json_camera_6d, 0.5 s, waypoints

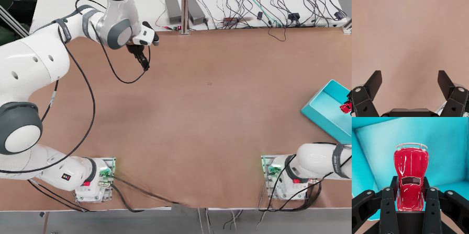R 916 -60 935, 3 33 94, 51 81 -30, 40. L -170 -262 881, 2 34 94, 53 79 -30, 87. Camera 1030, -3 -34 -94
{"right": {"position": [0.916, -0.060, 0.935], "rotation": [0.859, -0.491, 0.144, 0.511, 0.805, -0.302], "gripper": 0.040}, "left": {"position": [-0.170, -0.262, 0.881], "rotation": [0.845, -0.508, 0.164, 0.534, 0.789, -0.304], "gripper": 0.087}}

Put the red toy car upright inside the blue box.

{"right": {"position": [0.939, -0.032, 0.999], "rotation": [0.858, -0.490, 0.155, 0.513, 0.801, -0.309], "gripper": 0.001}, "left": {"position": [-0.170, -0.262, 0.881], "rotation": [0.845, -0.508, 0.165, 0.534, 0.790, -0.302], "gripper": 0.088}}
